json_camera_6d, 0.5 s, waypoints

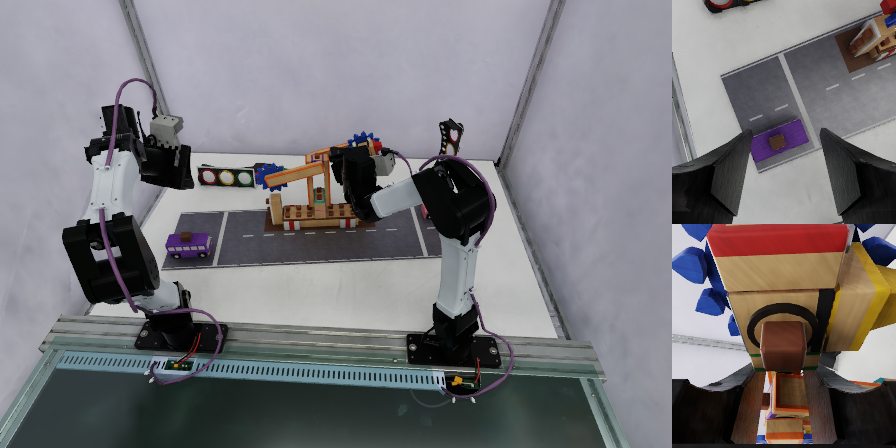R 3 -187 1060, -5 -68 73, 26 70 66, 31. L -379 -107 960, 25 -7 97, 95 22 -23, 61. Camera 819, -1 -73 -69
{"right": {"position": [0.003, -0.187, 1.060], "rotation": [0.963, -0.227, -0.143, 0.264, 0.700, 0.663], "gripper": 0.031}, "left": {"position": [-0.379, -0.107, 0.960], "rotation": [0.198, -0.973, -0.119, 0.949, 0.221, -0.225], "gripper": 0.061}}

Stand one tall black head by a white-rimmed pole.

{"right": {"position": [0.007, -0.182, 1.053], "rotation": [0.962, -0.233, -0.145, 0.269, 0.697, 0.665], "gripper": 0.047}, "left": {"position": [-0.381, -0.149, 0.997], "rotation": [0.195, -0.974, -0.114, 0.948, 0.217, -0.232], "gripper": 0.081}}
